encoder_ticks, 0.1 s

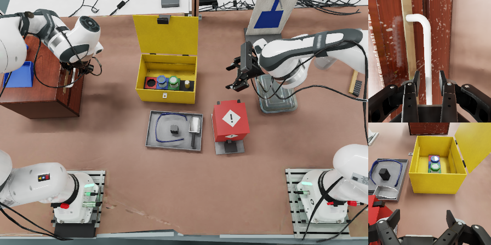R joints -41 31 76 -138 44 170 -102, 455 -149 171, 7 70 -71, 99 -10 0, 88. L joints 13 15 -24 -125 46 117 -42, 520 556 156, -2 58 -81, -1 -82 -58, 34. Camera -39 5 1038, 32 4 -95, -1 -100 -5
1582,2396,2912,474,2550,3984,892,88,2190,2222,1778,629,2573,3380,1566,34

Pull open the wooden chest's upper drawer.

1582,2396,2912,474,2550,3984,892,88,2196,2212,1780,603,2578,3409,1546,34
